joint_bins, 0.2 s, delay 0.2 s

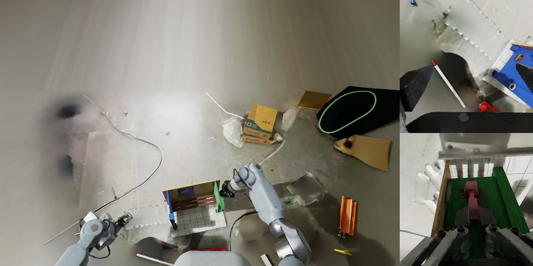R joints -30 74 -5 55 150 -3 76, 485 -61 109, -10 49 -87, -98 -21 0, 10. L joints 111 -23 -52 -120 -139 16 -55, 298 379 252, 26 -10 -96, 72 -64 26, 100. Camera 41 14 1564, 50 2 -87, 1 -100 -2

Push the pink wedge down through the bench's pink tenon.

128 129 128 126 128 127 127 0 128 128 128 128 128 128 128 254
